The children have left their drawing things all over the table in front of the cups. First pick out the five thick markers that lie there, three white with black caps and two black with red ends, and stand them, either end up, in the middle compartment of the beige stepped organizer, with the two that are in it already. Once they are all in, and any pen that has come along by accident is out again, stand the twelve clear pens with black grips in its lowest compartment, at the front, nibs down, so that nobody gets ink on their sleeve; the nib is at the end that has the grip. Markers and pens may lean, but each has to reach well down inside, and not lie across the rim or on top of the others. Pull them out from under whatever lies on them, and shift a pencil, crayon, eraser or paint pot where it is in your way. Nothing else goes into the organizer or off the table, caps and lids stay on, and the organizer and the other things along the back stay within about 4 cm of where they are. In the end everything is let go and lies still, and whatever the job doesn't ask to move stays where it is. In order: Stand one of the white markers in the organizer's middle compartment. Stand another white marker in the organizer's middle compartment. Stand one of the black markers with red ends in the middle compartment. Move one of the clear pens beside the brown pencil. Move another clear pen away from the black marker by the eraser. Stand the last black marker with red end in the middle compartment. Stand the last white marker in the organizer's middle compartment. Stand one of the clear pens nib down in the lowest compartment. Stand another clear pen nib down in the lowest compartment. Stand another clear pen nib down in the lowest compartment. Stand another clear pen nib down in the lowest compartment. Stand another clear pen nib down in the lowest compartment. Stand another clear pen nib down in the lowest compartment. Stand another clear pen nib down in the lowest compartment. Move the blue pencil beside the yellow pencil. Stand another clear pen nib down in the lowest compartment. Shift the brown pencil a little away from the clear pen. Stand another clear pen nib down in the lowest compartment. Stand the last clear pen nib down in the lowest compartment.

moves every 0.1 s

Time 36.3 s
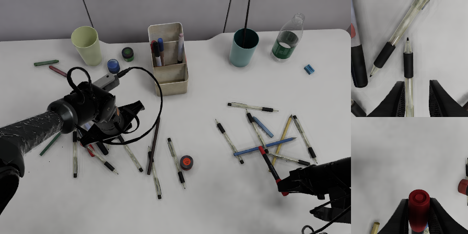C567 R560688290434575495425434499014 L464694327505599509583491556020

hold
hold
R499499502503496498490 L495498497501497500500
R498497503506493497490 L490496494501495499500
R497494506510488495490 L485495490501493499500
R496493508514485493490 L481495489501491499500
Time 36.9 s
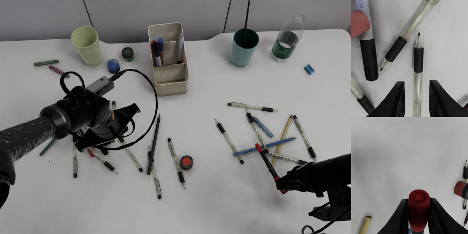C567 R559686291436577495424436488014 L462693324506599510580490559020

R496492509516483492490 L481495489501490499500
R496492510517482492490 L481496490501491499500
R497492512517481491490 L483497491501492500500
R497492513517481491490 L484498492501493500500
R497492514517481492490 L486498493501493500500
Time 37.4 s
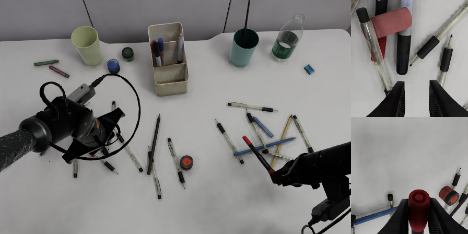C567 R555681295444583497426448457014 L455691319505599512573488567020

R496491514517481492490 L486498494501493500500
R495491516518481492490 L487499495501493500500
R495490517518481493490 L488499495501494500500
R494489519518481493490 L489499496501494500500
R494489520518481493490 L490499496501495500500
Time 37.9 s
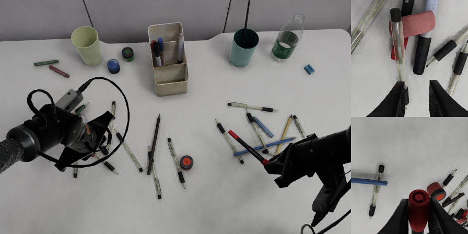C567 R551677300449586502438466429014 L451690316505599513567487573020

R493488521519481493490 L491500497501495500500
R492488522519481494490 L492500497501495500500
R491487524519481494490 L494500499500496500500
R490486525519481494490 L496500500
R490486526519481493490 L497501501
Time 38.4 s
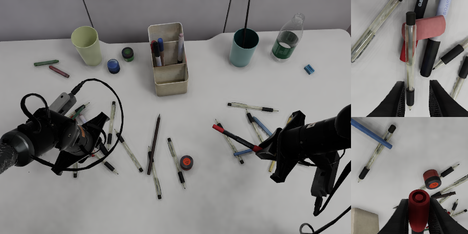C567 R546671308452587509459487410014 L449690315505599514564486576020

R489486527519481493490 L498501501
R488486528519481494490
R487486529519481494490
R487486530519482494490
R486486531519482493490
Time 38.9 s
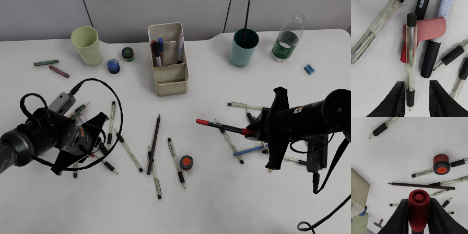C567 R539664316453587517484510402014 L448690315505599514563486576020

R485486532519482493490
R484486533520482493490
R483485534520482493490
R483485535521482493490
R482484537521482493490
